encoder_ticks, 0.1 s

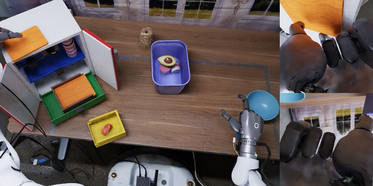R joints -93 -52 -7 -126 -19 -23 -42, 475 -276 167, 75 31 -58, -61 67 -43, 76, tips -67 -120 237, -65 -209 236, -22 -139 132, -6 -145 127, 10 -152 120. L joints 34 58 -15 -97 19 60 -53, 583 588 372, 45 -54 -72, 35 84 -41, 43, tips -56 142 223, -55 195 223, -24 151 121, -4 154 117, 18 153 117. Camera 25 59 1118, 44 5 -90, 11 -99 0
988,1462,1966,611,1829,1784,1569,76,-67,-120,237,-65,-209,236,-22,-139,132,-6,-145,127,10,-152,120,2432,2712,1877,946,2261,2735,1441,43,-56,142,223,-55,195,223,-24,151,121,-4,154,117,18,153,117

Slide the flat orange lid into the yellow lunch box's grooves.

988,1462,1966,611,1829,1784,1569,77,-67,-121,237,-65,-209,236,-22,-139,132,-6,-145,127,10,-152,120,2494,2712,1828,885,2264,2768,1424,45,-56,143,223,-55,195,223,-24,151,121,-4,154,117,18,153,117
